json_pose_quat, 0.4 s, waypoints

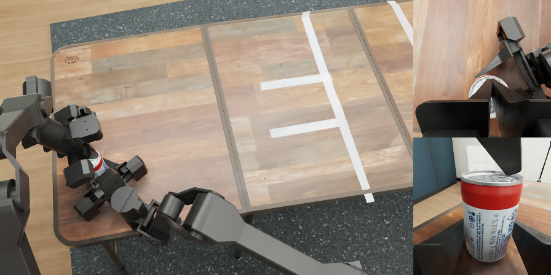R 405 204 33, 83 54 -15, 54 -84 1, 50. L 412 192 102, 2 -40 -92, -99 -13 3, 0. Camera -40 11 989, 45 -8 -89, -18 -98 0
{"right": {"position": [0.405, 0.204, 0.033], "rotation": [0.180, -0.726, -0.220, -0.626], "gripper": 0.050}, "left": {"position": [0.412, 0.192, 0.102], "rotation": [0.146, 0.738, -0.643, 0.143], "gripper": 0.000}}

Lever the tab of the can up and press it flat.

{"right": {"position": [0.406, 0.204, 0.033], "rotation": [0.181, -0.726, -0.221, -0.625], "gripper": 0.063}, "left": {"position": [0.411, 0.193, 0.104], "rotation": [0.148, 0.738, -0.644, 0.140], "gripper": 0.013}}
